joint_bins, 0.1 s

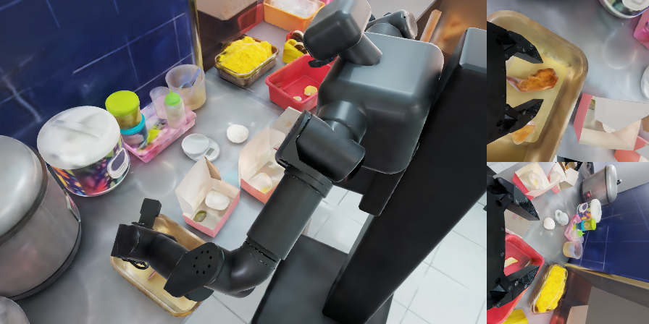R joints 33 -8 -60 -138 -5 39 75, 273 -442 302, 77 32 -56, 39 -92 2, 103. L joints -25 63 -47 -82 8 16 -53, 401 381 39, 10 -31 -94, -96 -29 0, 87. Camera -77 706 1132, 30 -55 -78, -88 -47 0

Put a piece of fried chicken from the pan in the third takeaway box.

128 128 128 128 128 128 128 255 128 127 128 130 127 127 129 214
